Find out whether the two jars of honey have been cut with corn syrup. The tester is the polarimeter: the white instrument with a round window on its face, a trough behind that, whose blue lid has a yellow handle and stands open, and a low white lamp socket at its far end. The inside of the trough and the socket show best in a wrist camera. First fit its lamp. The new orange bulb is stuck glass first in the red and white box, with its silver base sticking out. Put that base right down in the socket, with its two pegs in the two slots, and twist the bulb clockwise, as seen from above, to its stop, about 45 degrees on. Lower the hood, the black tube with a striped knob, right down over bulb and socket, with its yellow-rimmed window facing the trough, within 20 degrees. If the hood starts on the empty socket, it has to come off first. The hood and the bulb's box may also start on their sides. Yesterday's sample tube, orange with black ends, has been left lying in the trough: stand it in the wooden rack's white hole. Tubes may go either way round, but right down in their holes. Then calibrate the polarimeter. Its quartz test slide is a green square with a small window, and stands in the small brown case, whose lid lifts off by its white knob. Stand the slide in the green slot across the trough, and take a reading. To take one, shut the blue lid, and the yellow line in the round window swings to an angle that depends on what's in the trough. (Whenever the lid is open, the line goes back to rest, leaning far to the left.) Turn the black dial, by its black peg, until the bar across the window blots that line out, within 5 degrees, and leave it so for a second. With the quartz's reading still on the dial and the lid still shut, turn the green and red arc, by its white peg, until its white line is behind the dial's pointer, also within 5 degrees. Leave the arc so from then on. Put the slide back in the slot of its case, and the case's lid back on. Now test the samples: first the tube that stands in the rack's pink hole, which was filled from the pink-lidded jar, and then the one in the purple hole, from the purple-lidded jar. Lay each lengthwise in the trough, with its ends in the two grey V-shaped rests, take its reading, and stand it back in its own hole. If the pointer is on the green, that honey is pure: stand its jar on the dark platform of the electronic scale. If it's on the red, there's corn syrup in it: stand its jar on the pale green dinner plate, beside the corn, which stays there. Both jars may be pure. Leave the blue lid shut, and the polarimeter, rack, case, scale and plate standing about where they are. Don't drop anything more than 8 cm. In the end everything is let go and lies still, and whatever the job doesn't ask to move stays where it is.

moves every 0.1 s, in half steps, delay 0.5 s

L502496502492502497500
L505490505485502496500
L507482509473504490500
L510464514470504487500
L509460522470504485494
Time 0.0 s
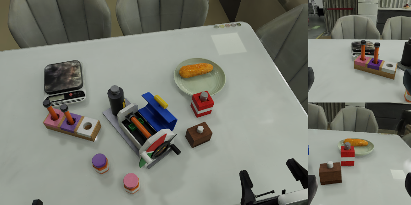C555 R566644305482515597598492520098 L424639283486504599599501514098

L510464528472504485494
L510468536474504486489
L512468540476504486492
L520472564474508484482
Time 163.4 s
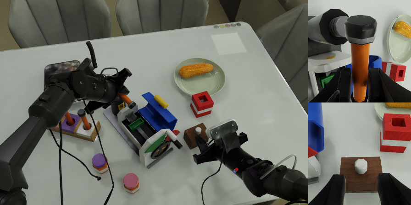C555 R537666337465557574591500543034 L480646359540581543570442542016

L511500471491508494490
L511494471491508494490
L511494471491508494490
L509492471491508494490
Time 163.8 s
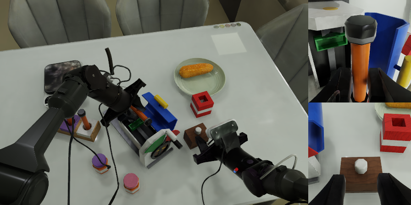C555 R537666337465557574591500543034 L489656350551585515567450555016

L509492471491508494490
L506494475490506496490
L505492481494504497490
L502492488
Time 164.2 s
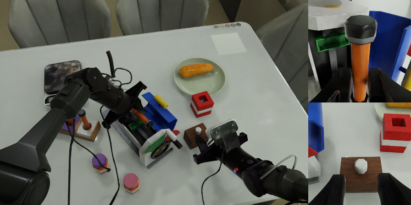C555 R537666337465557574591500543034 L489658350551585514567450555016

L501492494
L500496498
hold
hold
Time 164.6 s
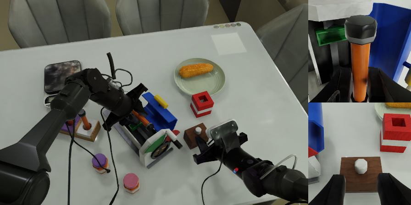C555 R537666337465557574591500543034 L490658348553584510567451555016

hold
L500504502502502502490
L498506502502506502490
L500510500
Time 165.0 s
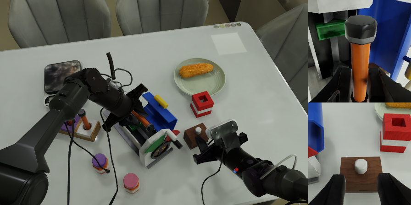C555 R537666337465557574591500543034 L491657347554584509567451555016

L500516498
L502520500
L504524499
L506524499
L508524499
L506516501
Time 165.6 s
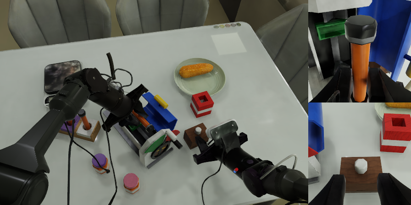C555 R537666337465557574591500543034 L491657346554584508569451553016

L504516503
L503518505
L503520505
L501522504
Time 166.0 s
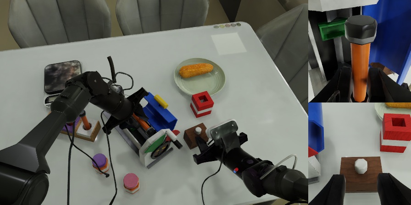C555 R537666337465557574591500543034 L491660345553584507570451553016

L501526504
L501526504
L501528504
L501530504
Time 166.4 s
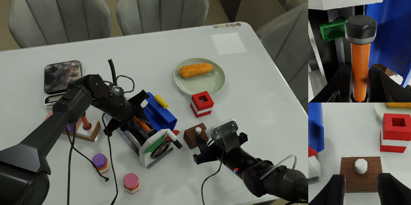C555 R537666337465557574591500543034 L491661345554584508569451553016

L501530504
L501530504
L501530504
L502528502
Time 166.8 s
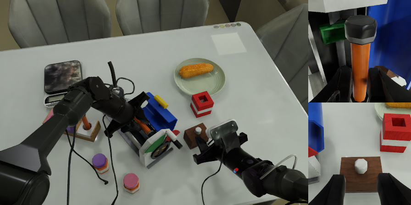C555 R537666337465557574591500543034 L491663345554584508569450552016

L502530502
L502530502
L500530502
L500524502
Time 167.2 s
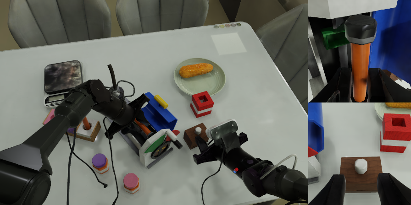C555 R537666337465557574591500543034 L492666345554584508569450552016

L500518502
L500516502
L500514502
L500514502
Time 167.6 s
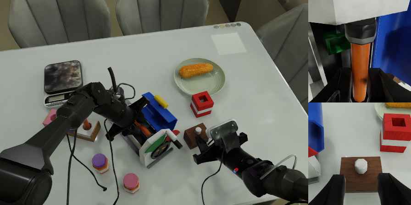C555 R537666337465557574591500543034 L492668345554584508569450552016

L500512502
L500508500
hold
hold
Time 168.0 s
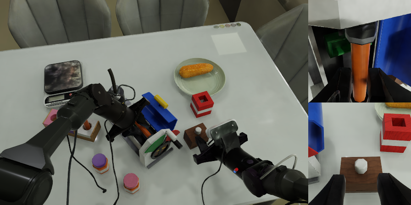C555 R537666337465557574591500543034 L492669345554584509569450552016

hold
hold
hold
L500502500500500502515
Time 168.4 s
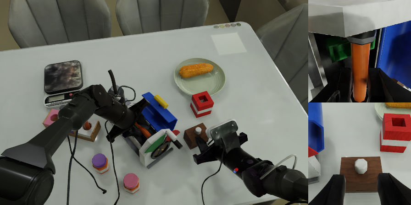C555 R537666337465557574591500543034 L492671345554584509569450553016

L500500500500500502515
L500500500500500502511
hold
hold
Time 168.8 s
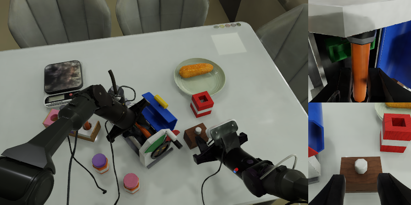C555 R537666337465557574591500543034 L492671345554584509569450553016

hold
L492488501
L484476497
L470456495
